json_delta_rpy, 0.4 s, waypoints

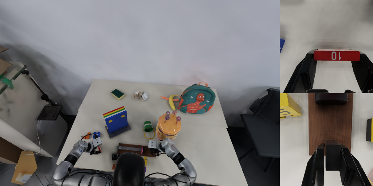R 254 -133 31, 0 43 -90, 100 -1 0, 14. L 235 244 19, 23 -46 -86, -87 -49 3, 45. Camera -78 -38 1030, 64 3 -77, 8 -100 3

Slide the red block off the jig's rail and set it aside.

{"right": {"position": {"x": 0.1, "y": -0.8, "z": -0.4}, "rotation": {"roll": 0.0, "pitch": 0.7, "yaw": -0.3}, "grip": 0.00}, "left": {"position": {"x": -0.6, "y": 2.6, "z": -4.2}, "rotation": {"roll": 1.0, "pitch": 0.0, "yaw": 0.0}, "grip": 0.42}}
